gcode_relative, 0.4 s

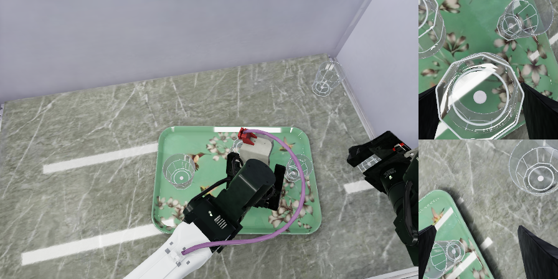R 295 -412 160, 74 -41 -54, -64 -69 -35, 86. L 305 -161 120, 52 -62 -59, -56 -77 31, 73. Camera 153 2 743, 41 -9 -91, -20 -98 1

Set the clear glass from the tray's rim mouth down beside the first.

T1 G91 G1 X-23.8 Y-29.8 Z-47.2 A-12.9 B4.8 C-0.4 S86.4
T2 G91 G1 X-1.2 Y-1.8 Z-20.4 A6.4 B-3.4 C-4.6 S32.3
